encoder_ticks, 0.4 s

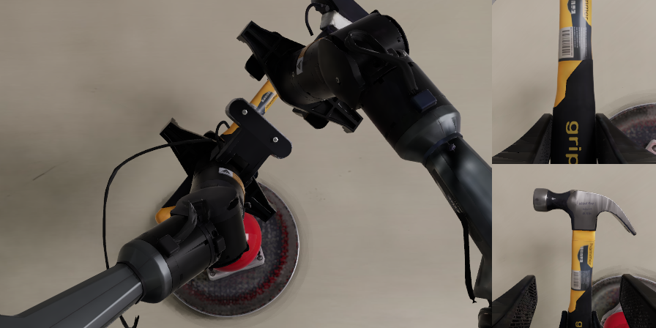R joints 22 114 -103 4 61 65, 421 -48 205, 32 25 -91, -53 -75 -39, 61. L joints -50 111 -72 45 38 -38, 366 25 132, 63 -1 -78, -54 -72 -42, 30. Camera 94 2 877, 32 -1 -95, -2 -100 0
2300,3347,874,2097,2737,2788,61,1477,3305,1229,2565,2485,1619,30

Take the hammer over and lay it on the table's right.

2300,3347,874,2097,2737,2788,62,1475,3296,1212,2579,2487,1602,0
